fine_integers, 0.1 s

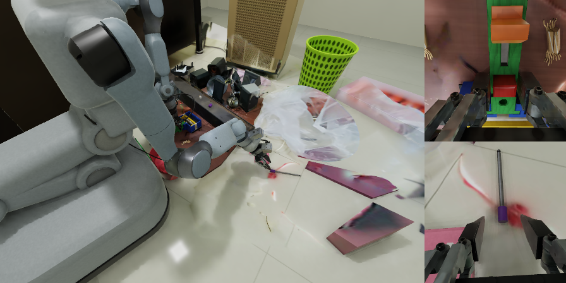R 524 -365 38, 42 -51 -75, -77 -64 0, 45. L 318 169 33, 17 1 -99, -6 100 0, 26. Camera -97 -660 893, 43 53 -74, 77 -63 0
52356,-36492,3814,24330,-11413,9164,4542,31815,16922,3324,-937,29691,70,2603

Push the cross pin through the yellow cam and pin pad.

52676,-36877,2340,24333,-11409,9176,3632,31810,16926,3324,-919,29680,73,0
